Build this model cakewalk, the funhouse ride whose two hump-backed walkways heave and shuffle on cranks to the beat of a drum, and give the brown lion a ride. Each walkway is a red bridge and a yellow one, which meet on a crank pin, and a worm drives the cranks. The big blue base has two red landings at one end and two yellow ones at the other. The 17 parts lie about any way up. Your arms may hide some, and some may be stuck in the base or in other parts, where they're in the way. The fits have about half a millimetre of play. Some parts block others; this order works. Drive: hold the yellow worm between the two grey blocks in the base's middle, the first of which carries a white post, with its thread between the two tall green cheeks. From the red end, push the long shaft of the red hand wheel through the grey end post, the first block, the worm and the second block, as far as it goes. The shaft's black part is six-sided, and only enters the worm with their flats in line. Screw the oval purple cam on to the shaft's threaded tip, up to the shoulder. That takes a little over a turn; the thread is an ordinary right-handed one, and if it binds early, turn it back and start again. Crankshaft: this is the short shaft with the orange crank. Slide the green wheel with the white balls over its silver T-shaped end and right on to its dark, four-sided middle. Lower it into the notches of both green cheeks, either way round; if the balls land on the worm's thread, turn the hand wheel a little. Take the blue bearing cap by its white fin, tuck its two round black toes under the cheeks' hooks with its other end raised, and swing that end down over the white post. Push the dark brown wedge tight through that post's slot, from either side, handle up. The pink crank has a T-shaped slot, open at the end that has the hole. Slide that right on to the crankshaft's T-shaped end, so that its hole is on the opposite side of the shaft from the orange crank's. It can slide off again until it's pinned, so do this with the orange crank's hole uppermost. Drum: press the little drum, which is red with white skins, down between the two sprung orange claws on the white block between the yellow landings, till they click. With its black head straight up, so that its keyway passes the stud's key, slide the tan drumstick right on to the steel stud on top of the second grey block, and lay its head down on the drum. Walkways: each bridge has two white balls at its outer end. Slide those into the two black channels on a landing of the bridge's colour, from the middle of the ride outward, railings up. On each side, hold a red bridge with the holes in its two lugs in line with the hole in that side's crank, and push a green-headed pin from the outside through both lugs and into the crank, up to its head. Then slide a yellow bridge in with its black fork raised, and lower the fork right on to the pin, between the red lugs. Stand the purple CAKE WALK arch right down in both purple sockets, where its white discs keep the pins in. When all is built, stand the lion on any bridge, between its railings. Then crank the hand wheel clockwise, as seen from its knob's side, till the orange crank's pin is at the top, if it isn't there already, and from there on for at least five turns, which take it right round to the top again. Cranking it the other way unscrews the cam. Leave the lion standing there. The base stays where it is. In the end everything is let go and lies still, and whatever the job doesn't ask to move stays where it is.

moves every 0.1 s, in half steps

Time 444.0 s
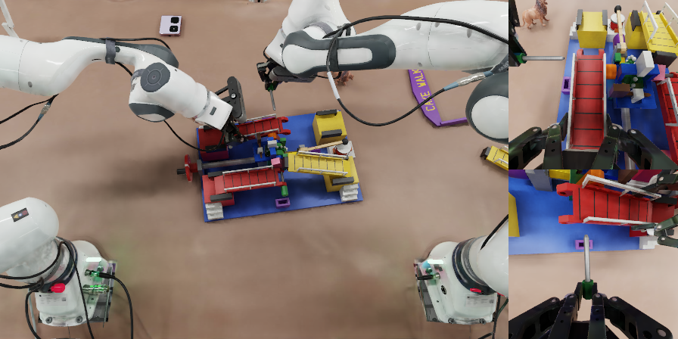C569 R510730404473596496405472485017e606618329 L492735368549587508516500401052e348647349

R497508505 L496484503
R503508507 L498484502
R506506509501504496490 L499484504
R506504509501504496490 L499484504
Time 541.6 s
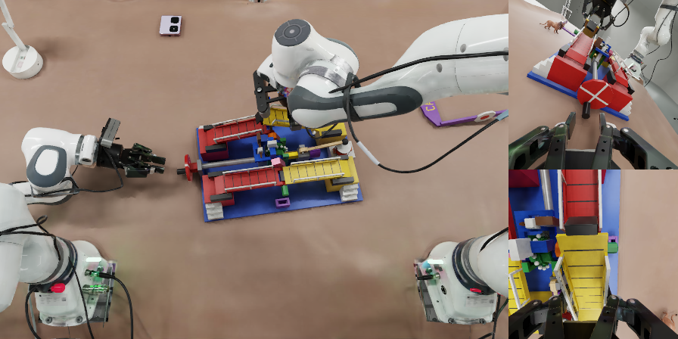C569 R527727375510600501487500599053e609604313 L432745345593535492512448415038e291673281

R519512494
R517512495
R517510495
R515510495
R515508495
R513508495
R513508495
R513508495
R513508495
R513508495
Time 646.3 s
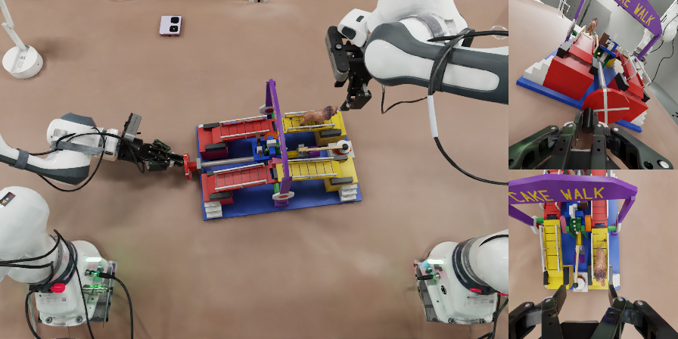C569 R554696372482598493486504599066e628590281 L444749351592536488509449415017e320635326

L498464513499494496490
L498470511499494496490
L499478506497494496490
L499484504497494496490
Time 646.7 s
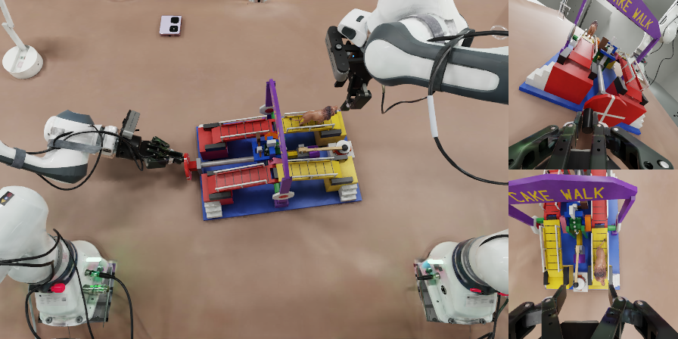C569 R554696372482598493486504599066e628590281 L444747352592536489510449414017e320633324

L499488504497494496490
L499488504497494496490
L499488504497494496490
L499488504497494496490
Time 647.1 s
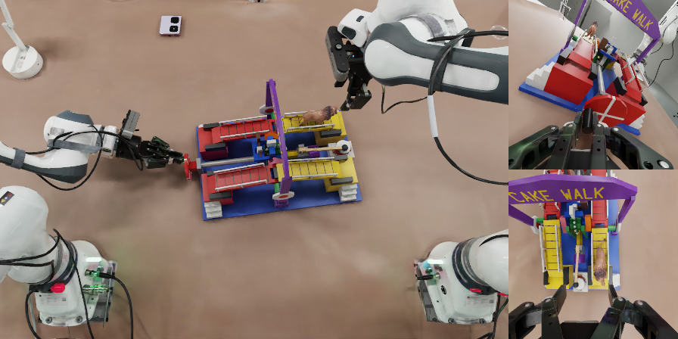C569 R554696372482598493486504599066e628590281 L444746352593536489510449415017e319633324

L499490504499494496490
L499494504
L499496504
L499498504
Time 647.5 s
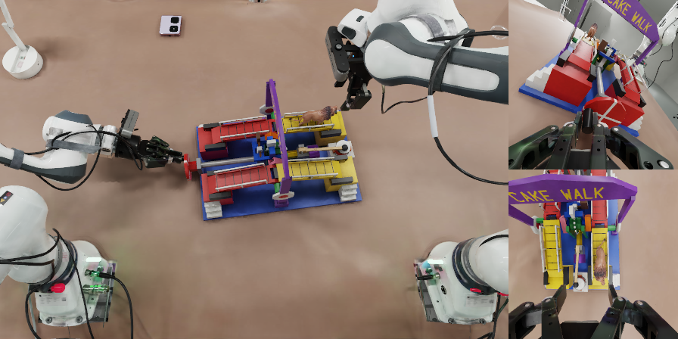C569 R554696372482598493486504599066e628590281 L444745352593536490510449415017e319633323

L499500504
L499500504
L499500504
L499500504
L499500504
L499500504
L499500504
L499500504
L500490502
L500480498
L502472489
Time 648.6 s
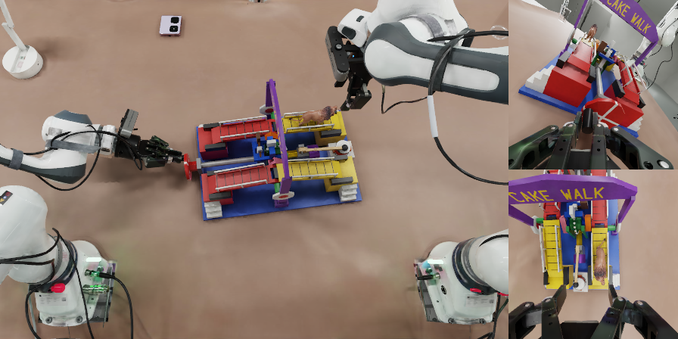C569 R554696372482598493486504599066e628590281 L444744352593535490510449415017e318632322

L502470479
L504472467
L506478454
L506486446
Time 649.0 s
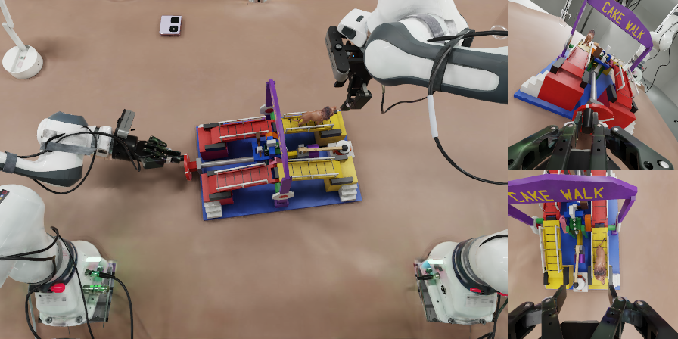C569 R554696372482598493486504599066e628590281 L444739349594534492511448415017e316631318

L507494440
L507500438
L507506440e495502495
L507510450e496504499
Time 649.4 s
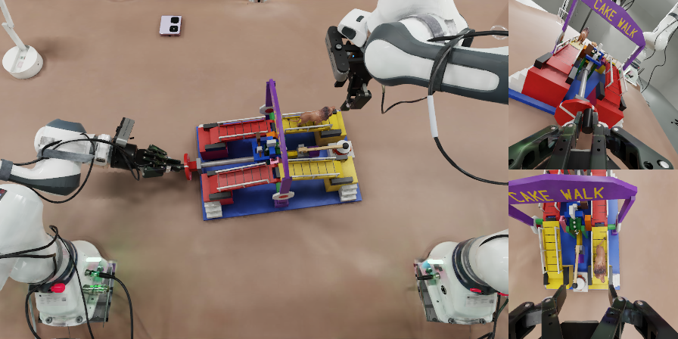C569 R554696372482598493486504599066e628590281 L445738342594534491511447416017e315630316

L505508460
L505508462
L506506456
L506508454
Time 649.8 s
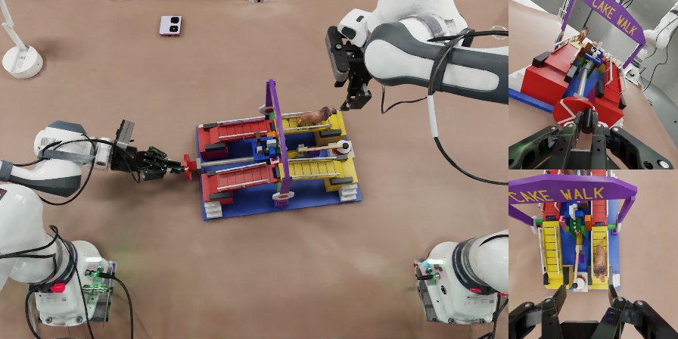C569 R554696372482598493486504599066e628590281 L445738341594535493512448415017e315630316

L505508452
L507510450
L507512450
L505512452e495514507
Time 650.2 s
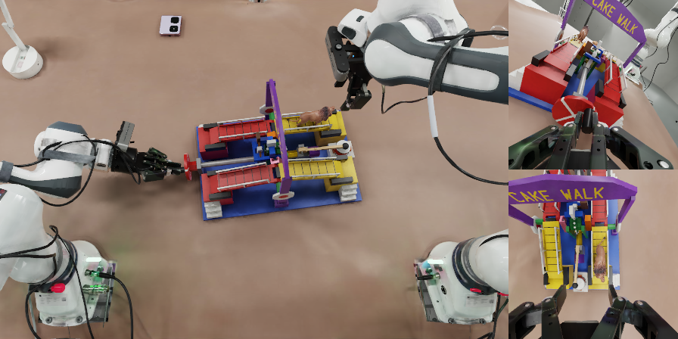C569 R554696372482598493486504599066e628590281 L446739340593535493513449415017e315630316

L506514454e498512509
L506518456
L504522458
L506526464
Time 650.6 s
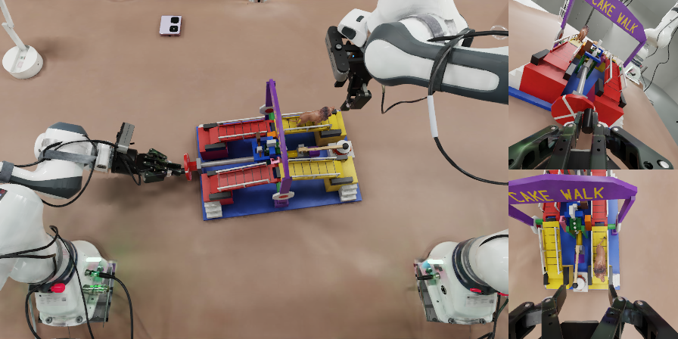C569 R554696372482598493486504599066e628590281 L446739339593535493513449415017e315631316

L505530471
L504536477
L501542484
L500546492
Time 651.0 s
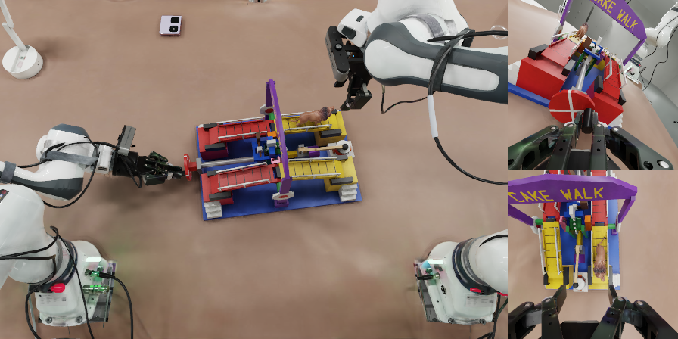C569 R554696372482598493486504599066e628590281 L446741338593535492512447416017e315632318

L500552498e505538540
L498552513e508538541
L497554525
L496550542
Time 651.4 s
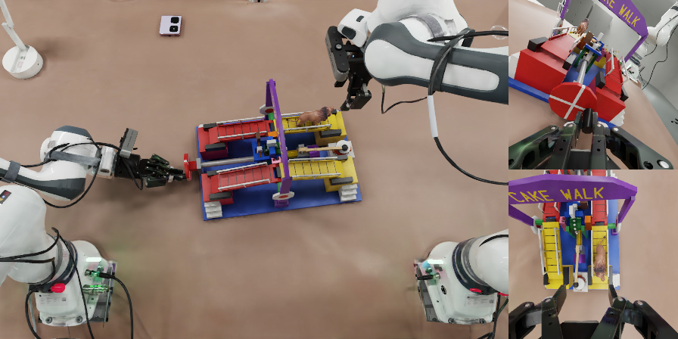C569 R554696372482598493486504599066e628590281 L446745337594534491511446417017e317633321

L494546556506502501490
L493540571506502501490
L491536583
L489530592506498501490
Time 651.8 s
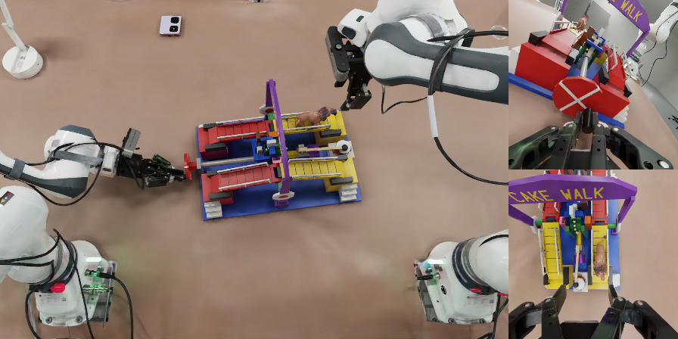C569 R554696372482598493486504599066e628590281 L446748338593534488509446416017e319634324

L488524600506496501490
L487516604506494501490
L488512608508492499490
L486504610508492499490
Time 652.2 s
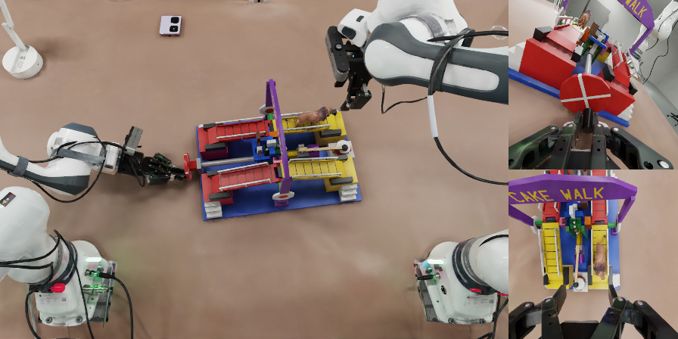C569 R554696372482598493486504599066e628590281 L445751340592536486509446416017e321635327

L486500610507492497490
L488494608507492497490
L487490604507490495490
L490482596507492495490
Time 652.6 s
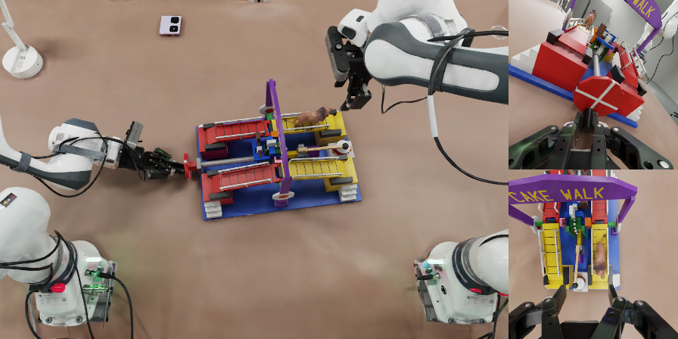C569 R554696372482598493486504599066e628590281 L445752347592537488510447416017e322634328

L492478579505492493490
L495480552503496495490
L496490535
L497492529
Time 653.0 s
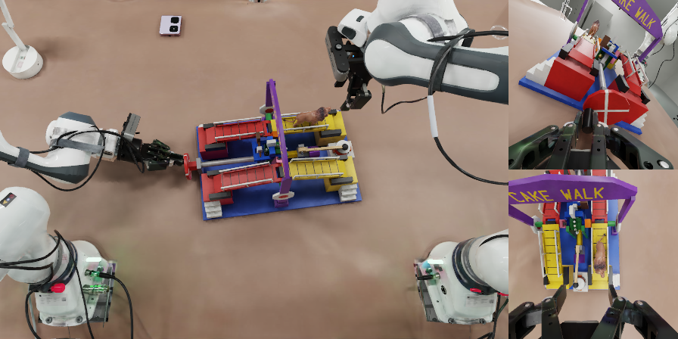C569 R554696372482598493486504599066e628590281 L444749351593535490511448415017e322632327

L498490523
L499484518
L498478513
L500474508
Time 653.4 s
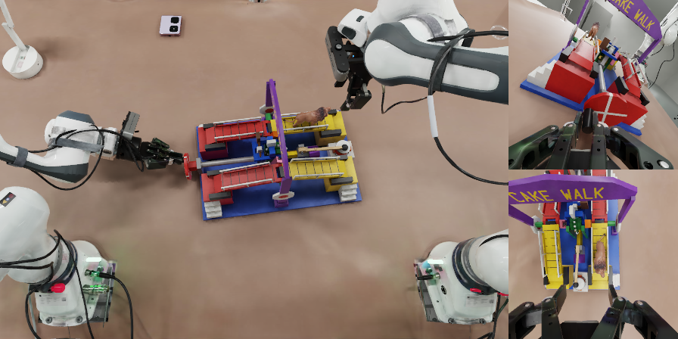C569 R554696372482598493486504599066e628590281 L444747352593535490511448415017e322631326

L500470500
L502476498
L502484498
L502490498
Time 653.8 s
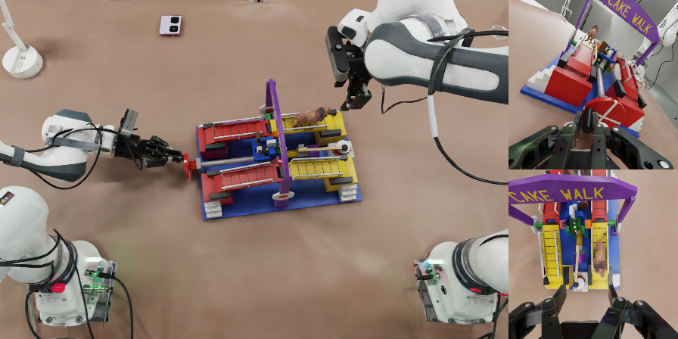C569 R554696372482598493486504599066e628590281 L444745352593535491511449415017e322629324

L502494498
L502494498
L502494498
L502494498
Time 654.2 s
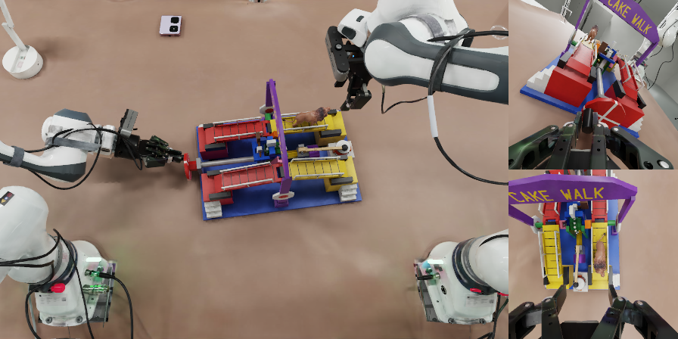C569 R554696372482598493486504599066e628590281 L444744352593535491511449415017e322629323

L502496498
L502496498
hold
hold
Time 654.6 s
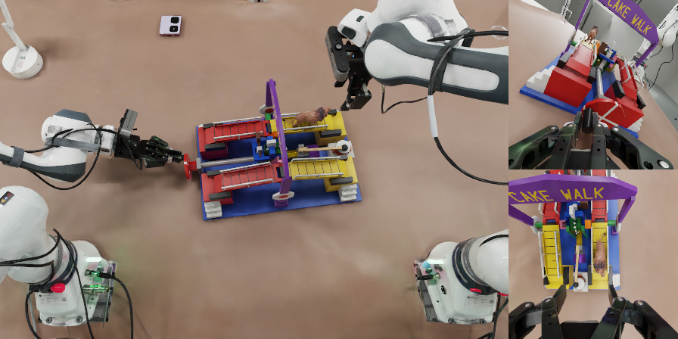C569 R554696372482598493486504599066e628590281 L444744352593535491511449415017e322629323

L502490498
L501480496
L503474483
L505472473
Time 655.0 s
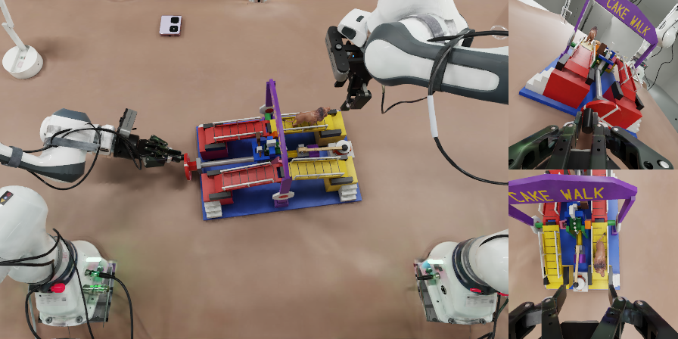C569 R554696372482598493486504599066e628590281 L444742352593535491511449415017e322628322

L506474458
L508480448
L509488439
L508496435
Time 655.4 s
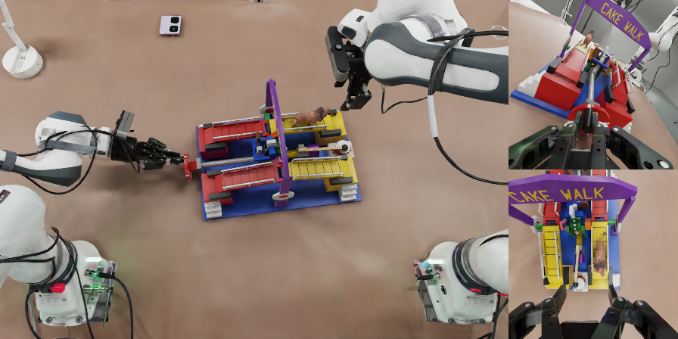C569 R554696372482598493486504599066e628590281 L445738347594534492512447416017e321625318

L508504435
L507510440
L506512454505504503490
L505508462
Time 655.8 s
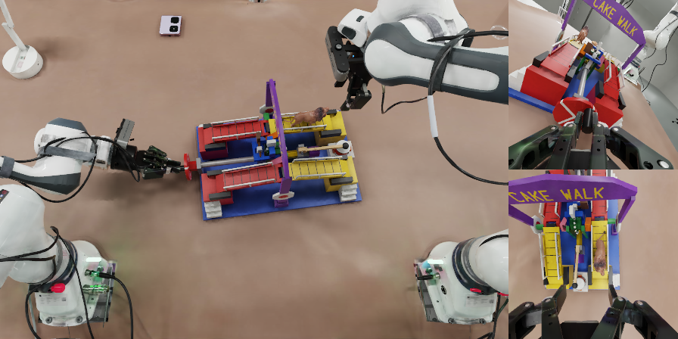C569 R554696372482598493486504599066e628590281 L445738341593535491512447416017e320624317

L505508460
L506508456
L506510454e493512503
L507510452e493514503
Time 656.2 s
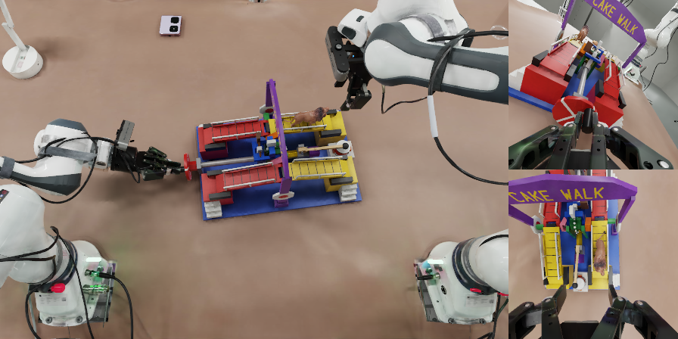C569 R554696372482598493486504599066e628590281 L445738341593535493513448415017e320624317

L507512452
L507512450
L507516452
L507518452
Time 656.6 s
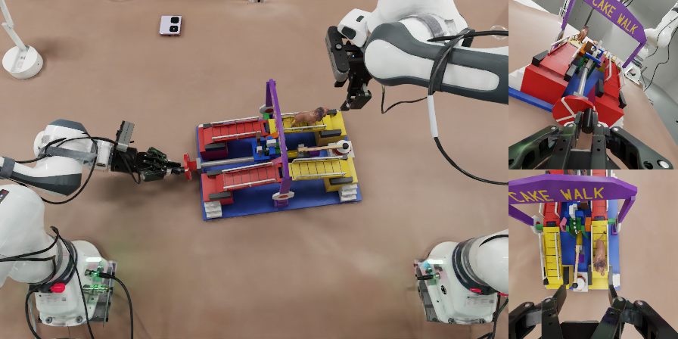C569 R554696372482598493486504599066e628590281 L445739340593535493513449415017e320624317

L506522456
L507526460
L506530464
L505536471e500530531
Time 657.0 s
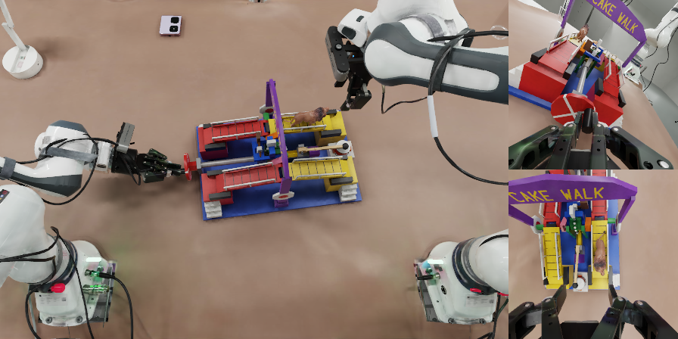C569 R554696372482598493486504599066e628590281 L446740339593535493513448416017e320625318

L504542479e500534535
L504546487
L501548496
L501552504
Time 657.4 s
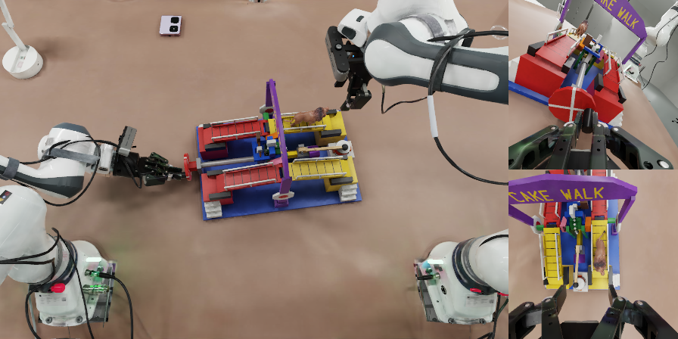C569 R554696372482598493486504599066e628590281 L446743338593535491512447416017e321627321

L499552518
L498552531
L495548548
L493544562506500501490
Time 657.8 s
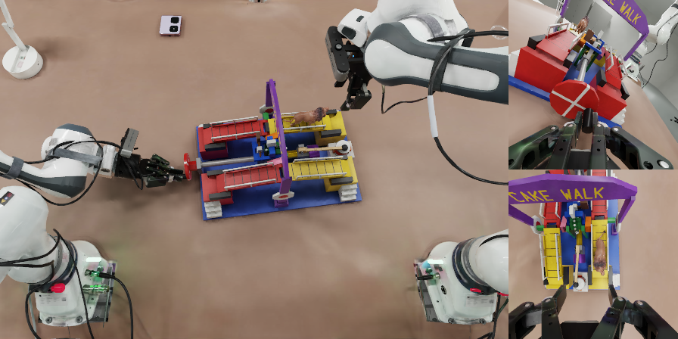C569 R554696372482598493486504599066e628590281 L446746338593534490511446416017e322629324

L492540575
L492536585
L489530594506496499490
L489526604506496499490
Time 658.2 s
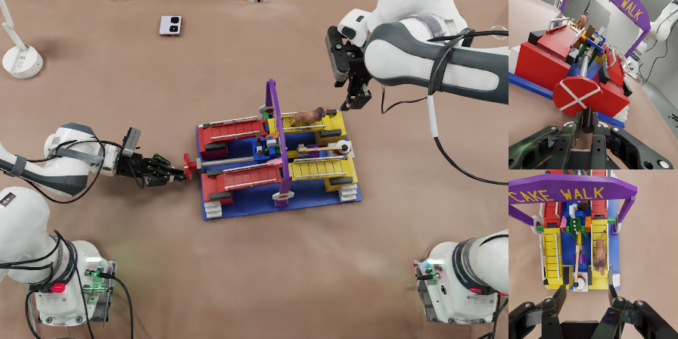C569 R554696372482598493486504599066e628590281 L446748338593535487509446416017e324629326

L488522610506494499490
L487518616508492499490
L488514618510490498490
L486508621509490496490
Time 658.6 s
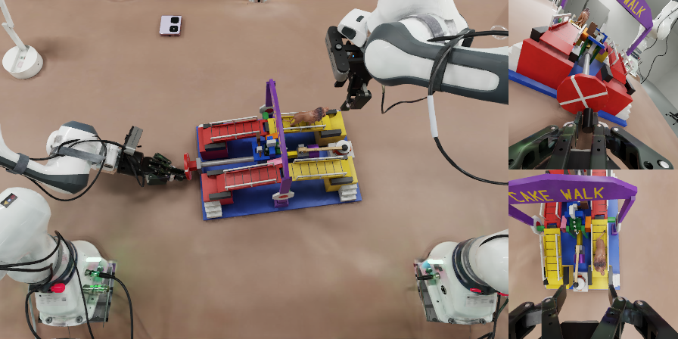C569 R554696372482598493486504599066e628590281 L445750340592536485508445417017e325630327

L486504623509490496490
L486500623509488496490
L486494621509488494490
L488490618509488494490
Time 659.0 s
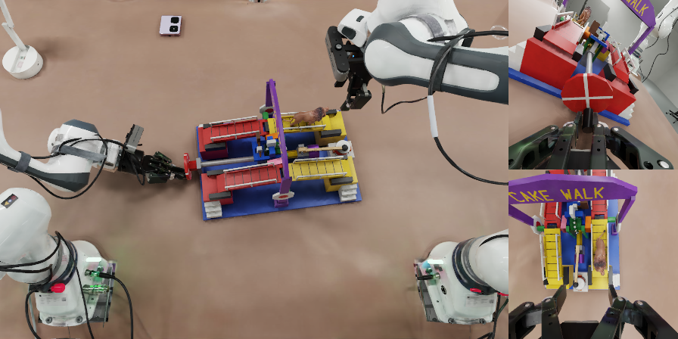C569 R554696372482598493486504599066e628590281 L445751341592537485508445417017e326630328

L487486616509488494490
L489482614509488494490
L488476610509488494490
L489472606509488494490
L489466602509488494490
L490460598509488494490
L491450593509488494490
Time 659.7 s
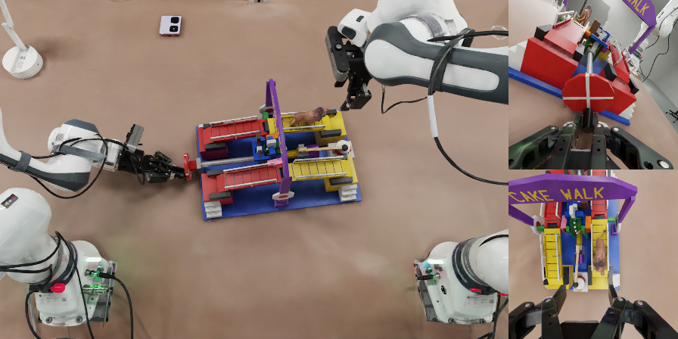C569 R554696372482598493486504599066e628590281 L445751341591537484508445417017e326630328

L490442589509486492490
L490442589509486492490
L490444589508486490490
L491446591508486488490
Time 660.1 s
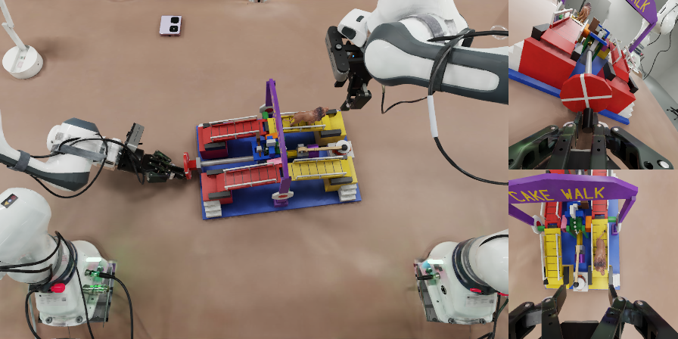C569 R554696372482598493486504599066e628590281 L445750341590540484509446416017e327628327

L493446591508484486490
L492448589506484487490
L494448589506484487490
L494448589506484487490
L494448589508484486490
L494448589508484486490
L494448589508484486490
L494448589508484486490
L494448589508484486490
L494448589508484486490
L500500500500500500490
hold
L499508504
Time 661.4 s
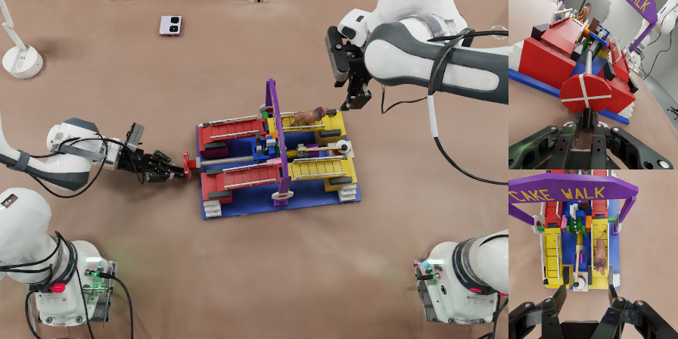C569 R554696372482598493486504599066e628590281 L445750341590540484509446416017e327628327

L499508504
L499508506
L499508506
L499508506
L499508506
L499508506
L499508506
L499508506
L499510525503494493490
L496512545508488486490
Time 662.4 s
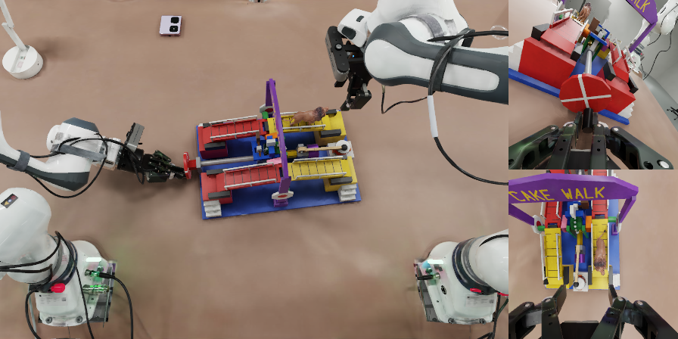C569 R554696372482598493486504599066e628590281 L445750341590539484509446416017e327628327

L494514564508488486490
L491514583508488488490
L492512589507490493490
L491510591509492494490
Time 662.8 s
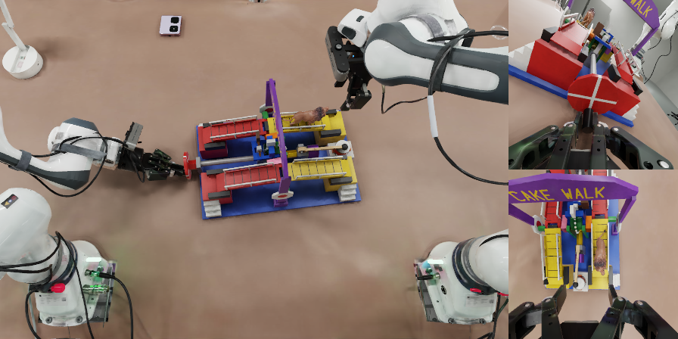C569 R554696372482598493486504599066e628590281 L444752345592537486509446416017e326631328

L493504583509494494490
L495502568507494495490
L495506548503496495490
L496510543
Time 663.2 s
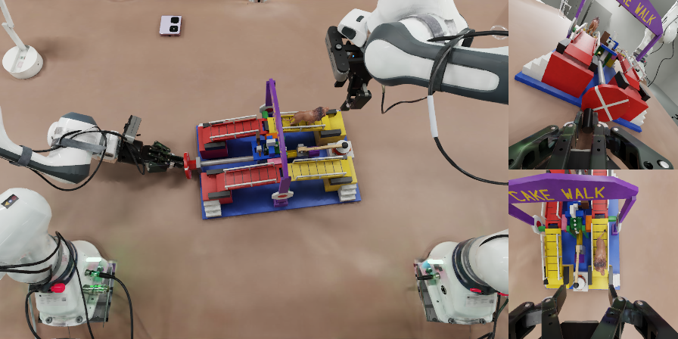C569 R554696372482598493486504599066e628590281 L444751350593535489510447416017e326631329

L494510546
L495510548
L495510548
L495510550
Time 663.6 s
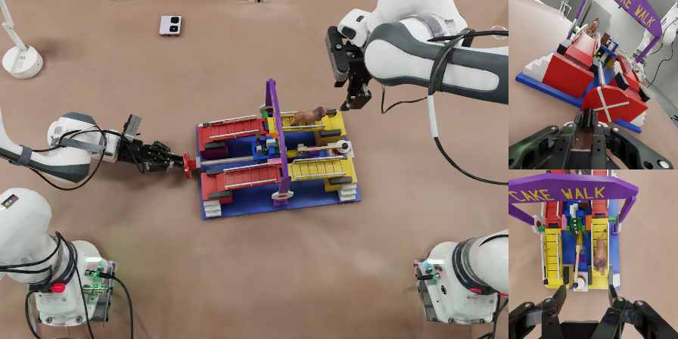C569 R554696372482598493486504599066e628590281 L444751351593534489509447416017e326631329

L493510550
L494510552
L494508552
L493506550
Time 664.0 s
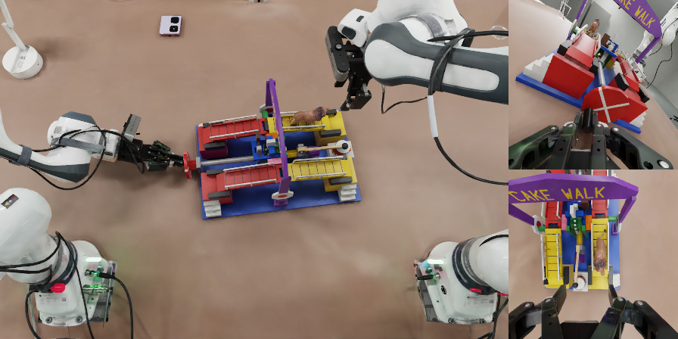C569 R554696372482598493486504599066e628590281 L444750351593534488509446416017e326631329

L495504550
L495504548
L494500546
L496496542
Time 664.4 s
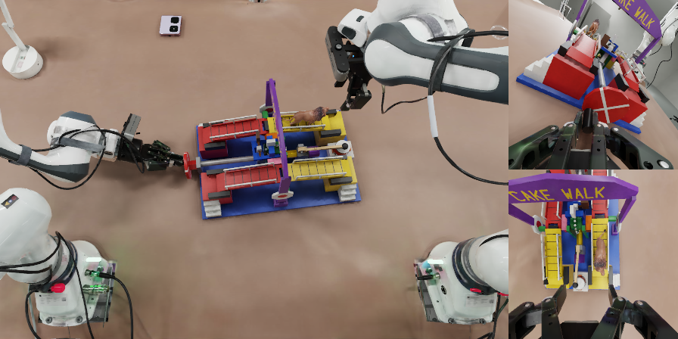C569 R554696372482598493486504599066e628590281 L444750351593534488509446416017e326631329

L495490538
L496486533
L497478527
L498472521
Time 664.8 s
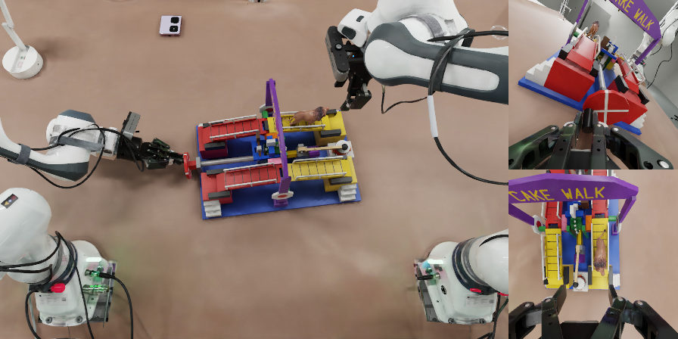C569 R554696372482598493486504599066e628590281 L444749352593534489509447415017e326629328

L499468514
L500464508
L501462494
L503462481
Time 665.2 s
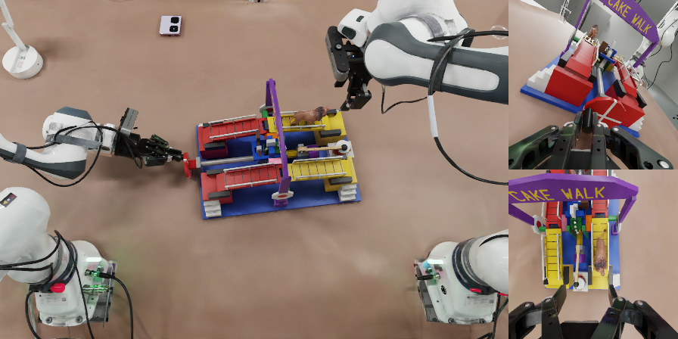C569 R554696372482598493486504599066e628590281 L443745353593535490510449415017e326626325

L504466467
L506468454
L508476444
L510482433
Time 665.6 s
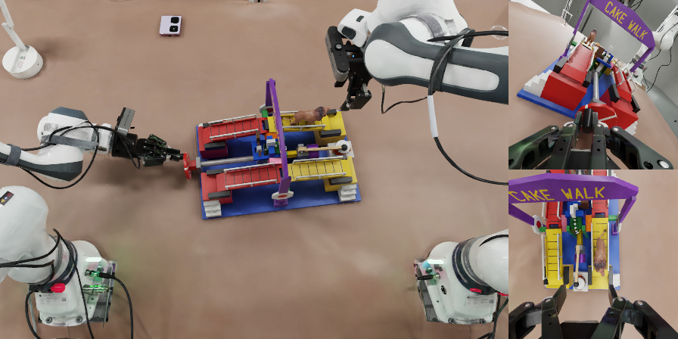C569 R554696372482598493486504599066e628590281 L444740351594534492512448415017e325623321

L511490429
L510496423500506502490
L510502423501506504490
L510508423501508504490
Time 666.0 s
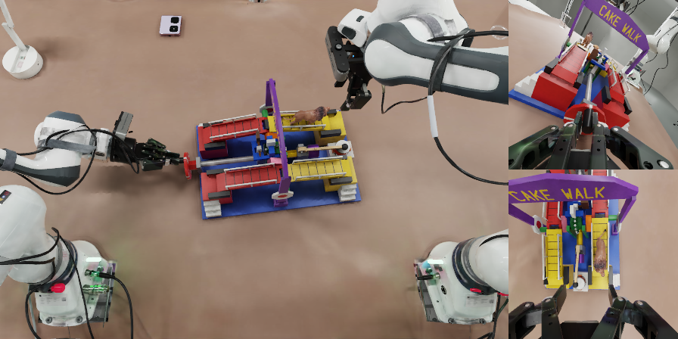C569 R554696372482598493486504599066e628590281 L444737346594532492511447416017e324621318

L509512431503508506490
L506514446505506505490
L506508466505504505490
L506508468505504503490
